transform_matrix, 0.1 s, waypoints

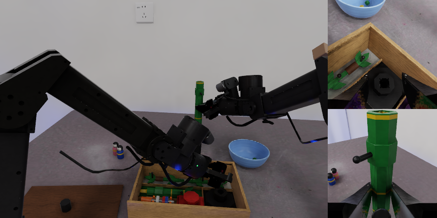R 519 -33 200, 52 81 -25, 84 -54 0, 24. L 302 -81 87, 48 -60 -65, -64 -74 21, 41. Camera -195 -17 478, 92 14 -38, 15 -99 0
right matrix: 0.141 0.840 0.524 0.519 0.209 -0.543 0.814 -0.033 0.968 -0.005 -0.251 0.200; gripper: 0.024
left matrix: 0.603 -0.641 0.475 0.302 -0.314 -0.738 -0.597 -0.081 0.733 0.211 -0.646 0.087; gripper: 0.041

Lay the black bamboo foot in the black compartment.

right matrix: 0.143 0.838 0.527 0.520 0.207 -0.546 0.812 -0.034 0.968 -0.007 -0.252 0.200; gripper: 0.013
left matrix: 0.608 -0.639 0.471 0.302 -0.320 -0.740 -0.591 -0.081 0.727 0.209 -0.654 0.090; gripper: 0.040
